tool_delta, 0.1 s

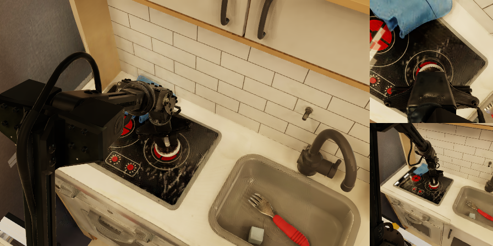R -36 628 388, 6 99 13, 99 -8 14, 12. Camera 729, 0 83 56, 100 0 0

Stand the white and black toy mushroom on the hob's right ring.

R500500501500500500522
